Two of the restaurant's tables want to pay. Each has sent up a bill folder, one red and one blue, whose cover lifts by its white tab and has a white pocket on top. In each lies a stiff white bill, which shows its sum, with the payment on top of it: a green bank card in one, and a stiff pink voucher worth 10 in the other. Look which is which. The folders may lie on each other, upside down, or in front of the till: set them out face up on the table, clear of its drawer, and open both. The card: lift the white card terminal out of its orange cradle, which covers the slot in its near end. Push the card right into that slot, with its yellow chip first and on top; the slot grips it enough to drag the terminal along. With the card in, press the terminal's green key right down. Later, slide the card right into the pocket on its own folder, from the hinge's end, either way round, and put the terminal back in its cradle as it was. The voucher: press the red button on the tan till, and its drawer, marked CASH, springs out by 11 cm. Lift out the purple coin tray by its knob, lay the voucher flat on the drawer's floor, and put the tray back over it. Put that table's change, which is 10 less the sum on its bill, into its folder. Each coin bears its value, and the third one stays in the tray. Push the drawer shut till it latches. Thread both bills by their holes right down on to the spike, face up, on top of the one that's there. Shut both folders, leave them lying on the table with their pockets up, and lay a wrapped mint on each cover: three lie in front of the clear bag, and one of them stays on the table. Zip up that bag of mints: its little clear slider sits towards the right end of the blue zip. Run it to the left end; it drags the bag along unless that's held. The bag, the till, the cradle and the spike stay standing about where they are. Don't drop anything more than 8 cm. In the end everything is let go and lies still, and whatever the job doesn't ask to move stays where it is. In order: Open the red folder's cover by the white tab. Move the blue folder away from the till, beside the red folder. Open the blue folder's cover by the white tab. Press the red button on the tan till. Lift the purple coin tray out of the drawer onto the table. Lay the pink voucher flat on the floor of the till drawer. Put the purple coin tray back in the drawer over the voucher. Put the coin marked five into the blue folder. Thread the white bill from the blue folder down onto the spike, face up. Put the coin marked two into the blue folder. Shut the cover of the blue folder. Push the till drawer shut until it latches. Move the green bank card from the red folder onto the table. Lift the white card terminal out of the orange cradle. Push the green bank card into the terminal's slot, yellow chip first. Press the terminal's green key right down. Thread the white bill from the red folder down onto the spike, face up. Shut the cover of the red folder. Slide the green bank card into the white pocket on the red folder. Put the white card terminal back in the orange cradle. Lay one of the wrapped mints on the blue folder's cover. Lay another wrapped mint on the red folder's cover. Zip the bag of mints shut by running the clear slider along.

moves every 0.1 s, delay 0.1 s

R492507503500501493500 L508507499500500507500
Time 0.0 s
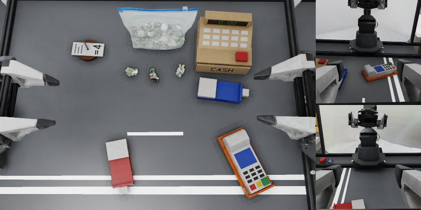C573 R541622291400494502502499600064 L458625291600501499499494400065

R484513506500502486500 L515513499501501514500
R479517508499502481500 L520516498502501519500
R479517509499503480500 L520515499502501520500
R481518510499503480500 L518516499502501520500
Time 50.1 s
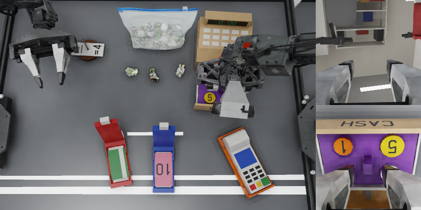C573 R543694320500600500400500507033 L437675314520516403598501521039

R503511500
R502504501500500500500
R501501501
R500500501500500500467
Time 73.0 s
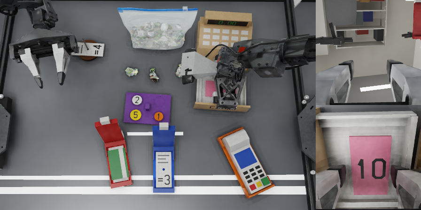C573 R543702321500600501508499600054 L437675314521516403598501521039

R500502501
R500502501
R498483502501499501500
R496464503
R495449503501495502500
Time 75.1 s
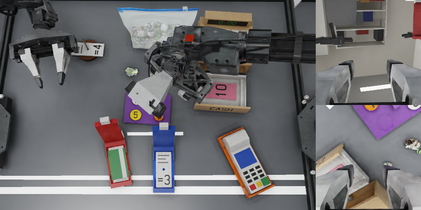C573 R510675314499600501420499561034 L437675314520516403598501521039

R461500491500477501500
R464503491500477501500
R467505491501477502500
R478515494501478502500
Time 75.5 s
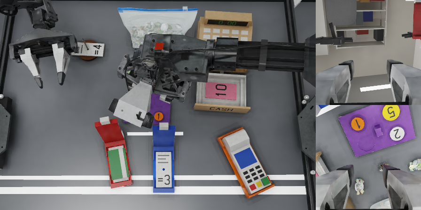C573 R499676312499600500408499539034 L437675314520516403598501521039

R487521495500480501500
R493521498500484500500
R496517499500490501500
R497515500500494501500
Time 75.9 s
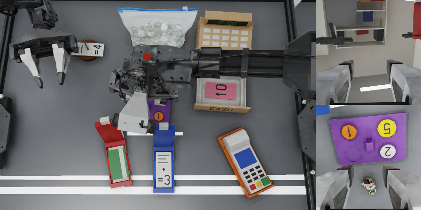C573 R494684310499600500401499514034 L437675314520516403598501521039

R498514500500496501500
R499511500
R500510500
R499507501500498500500
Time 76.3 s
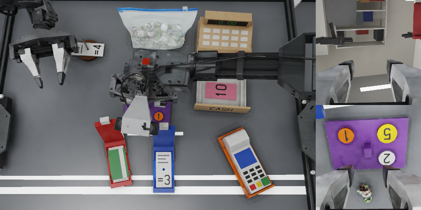C573 R493689310499600500401499510034 L437675314520516403598501521039

R500508501
R500508502500498500500
R499507501
R499504501
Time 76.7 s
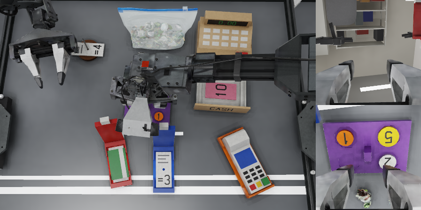C573 R493692310499600500400499509034 L437675314520516403598501521039

hold
hold
hold
hold
hold
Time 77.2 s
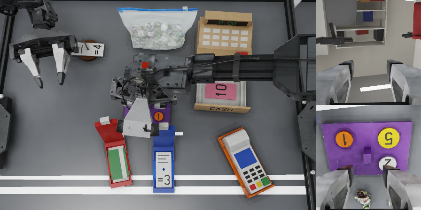C573 R493693310499600500400499508034 L437675314520516403598501521039

hold
hold
R501511500500499500500
R501523500
R501526500
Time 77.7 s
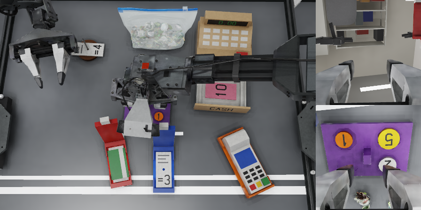C573 R493695310499600500400499507034 L437675314521516403598501521039

R501524500
R501515500
R500507500
hold
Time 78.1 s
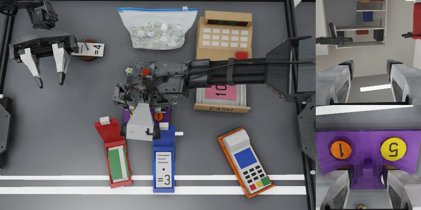C573 R493702310499600500400499506034 L437675314521516403598501521039

R499501500
R499500500500500500466
R499499500500500499466
R499499500500500500480
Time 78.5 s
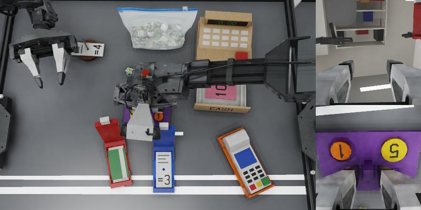C573 R493702310499600500400499506015 L437675314521516403598501521039

R499499500500500500491
R498498501500500500490
R499500501500500500490
R497477501501500502490
R495452502501500504490
R509439505501500503490
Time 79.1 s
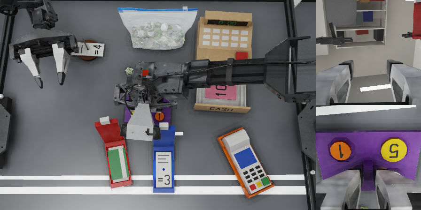C573 R494702310500600499400500506010 L437675314521516403598501521039

R521435509501500502490
R538443511500500499490
R548451514500501498490
R548464515501502498490
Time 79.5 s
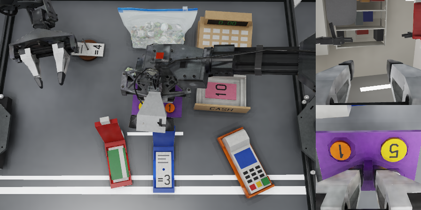C573 R502682311501600499400501505010 L437675314521516403598501521039

R545477513
R543487511501501498490
R529492508
R528496509
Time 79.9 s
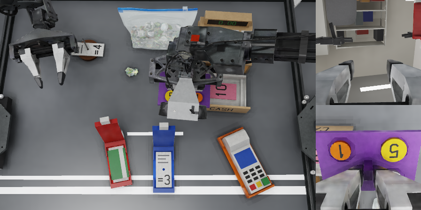C573 R516676315504600499400504507010 L437675314521516403598501521039

R534501509500500499490
R540503511
R530501510
R529505509500501499490
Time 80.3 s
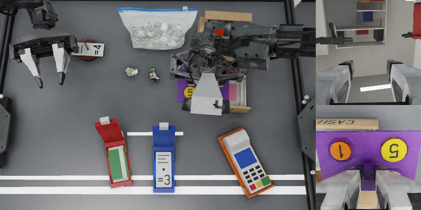C573 R529676317505600499400505506010 L437675314521516403598501521039

R530509507
R531510509501501498490
R526508508
R517505505
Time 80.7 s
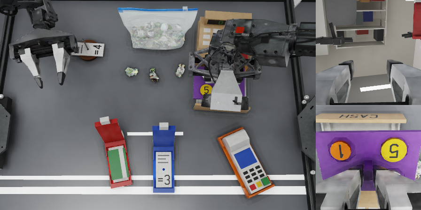C573 R539679320507600499400507507010 L437675314520516403598501521039

R509508504500500499490
R506511503
R505513502
R505513503
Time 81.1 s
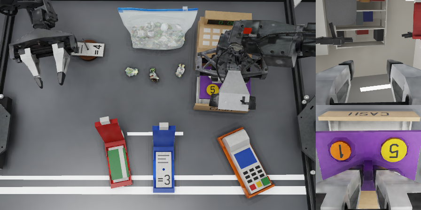C573 R542681320506600499400506507010 L437675314520516403598501521039

R504512502
R505512502
R505512502
R505512502
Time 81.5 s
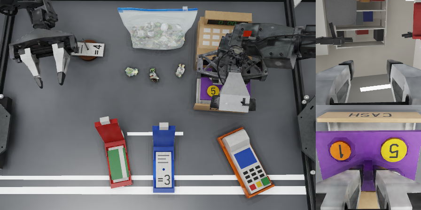C573 R543684320506600499400506507010 L437675314520516403598501521039

R504509502500500497490
R503506502
R503505502
R502503502
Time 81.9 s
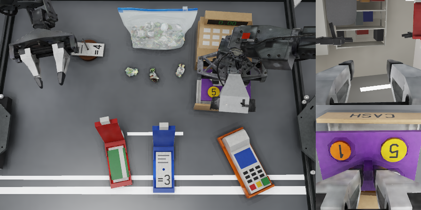C573 R544686321507600499400507507010 L437675314520516403598501521039

R501503502
R501503502
R501503502
R501502502
R502502501
R502502502
R502503502
R501503501
R501503502
R501503501
R501502501
R501502501
R502507502
R503511503499501498490
R503517502
R502522500
R501517497500499499490
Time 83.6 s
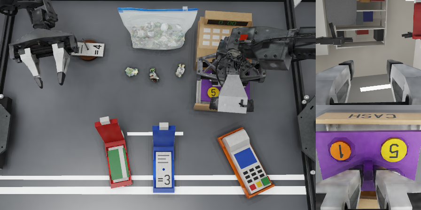C573 R544689321508600499401508507010 L437675314520516403598501521039

R501509493
R502510494
R502515496
R503518498499500498490
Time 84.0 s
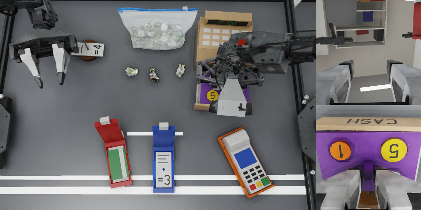C573 R544692320507600499400507507010 L437675314520516403598501521039

R502517499
R498511499
R494505500
R494503500500500499490
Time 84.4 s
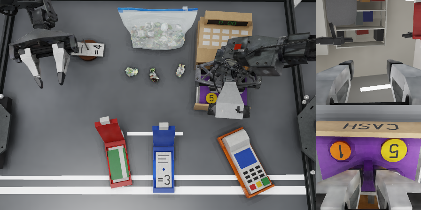C573 R544696320508600498401508507010 L437675314520516403598501521039

R493502500
R494502499
R497503500501500503490
R499505500501500507490
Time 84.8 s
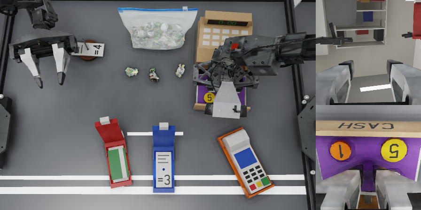C573 R542697320508600498401508507010 L437675314520516403598501521039

R502506501501501509490
R502505501500501506490
R501503500
R500502500
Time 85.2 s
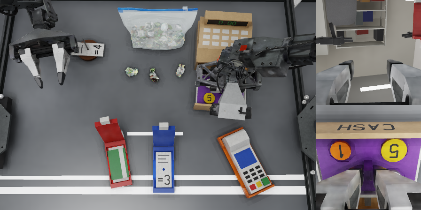C573 R542698320500600499400500507010 L437675314521516403598501521039

R500503499
R501503499
R501503499
R500503499
R501503499
R500503499
R501503500
R501503500
R501503500
R500503499
R500503499
R500503499
R500503500
R501503500
R500502499
R500502499500499500520 L504489498505506495509
R500502499500499499520 L509479495509511490509
R501503499500499499516 L512470494513515486505
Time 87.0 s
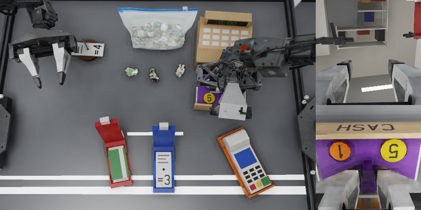C573 R542698320499600499400499507020 L437674314518517403598499518045

R502502500 L513467493513517485500
R502502500 L513468493513517484500
R502501499 L514470493512517484500
R502501500 L516474491512517484500
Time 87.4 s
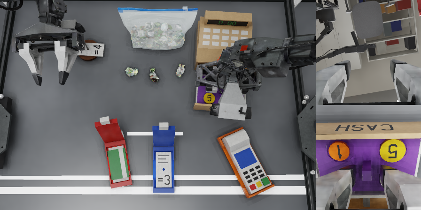C573 R542698320499600499400499507029 L441664311503528404598481498048

R502501500 L518477490511518484500
R499486500 L519481489510518484500
R497472500500500501500 L520483488509518484500
R494472501 L515488492506512488500
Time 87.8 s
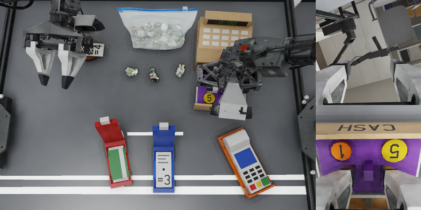C573 R543698320500600499400500507029 L446658308491537408592468478048

R493468500 L516491493505511489500
R494463499 L519494493505512488500
R494466499 L517495493504511490500
R487466494501499501513 L520497489504514489500
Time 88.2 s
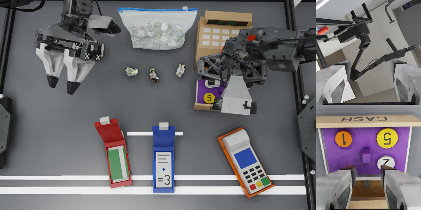C573 R542686320498600499400499507029 L451655304482545413582458461048

R481465491501499501513 L522497488505516488500
R483472492501499501507 L518497490504512490500
R489498493501499499500 L518497489503512490500
R493521495 L520498490503513488500
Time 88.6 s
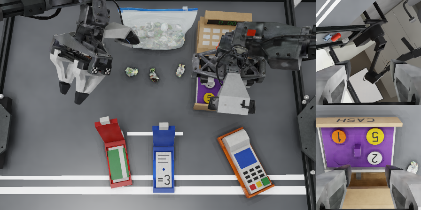C573 R538678317498600499400498507041 L456654300473550418570452447048

R494526496500500498500 L519498492503511489500
R496530496 L522498487504514488500
R496533496 L525498486505516486500
R497524497 L529498483505518484500
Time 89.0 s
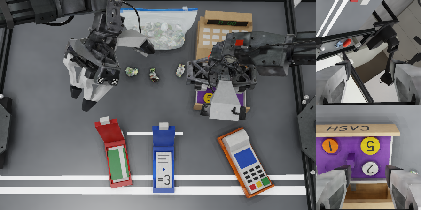C573 R535686317499600499400499507041 L462654297467556424556447436048

R500512497 L530499482505519484500
R501503499 L530499483505519484500
R502500499501500499500 L530498483505519483500
L530498482504519483500
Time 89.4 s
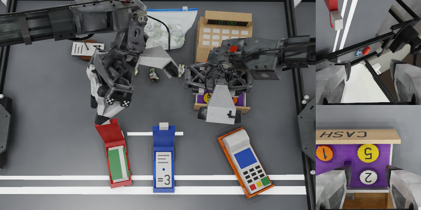C573 R535690316499600499400499507041 L470655291461564434534443425048

L530497482504519483500
L529498483504519484500
L528498483505519484500
L528499483504519484500
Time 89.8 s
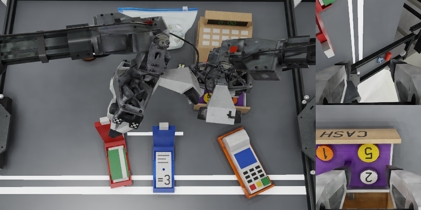C573 R535690316499600500400499507041 L480655285459575448503444417048

L527499483504519483500
L525502484504520484500
L525503485503520484500
L523505486503520484500
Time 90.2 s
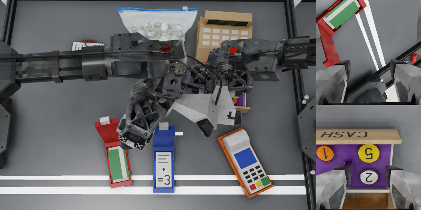C573 R535690316500600500400500507041 L487657280460583460475449418048

L523507487503520484500
L522509488503520484500
L521510488503520484500
L519513490503520485500
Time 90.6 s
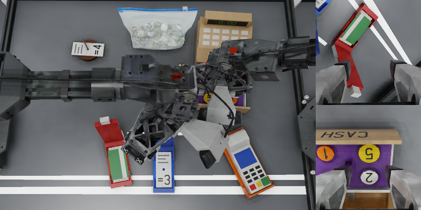C573 R535690316500600500400500507041 L492661276463588471452455425048

L516516491503520487500
L514512491502520486500
L513509492502520485500
L513511492502521485500
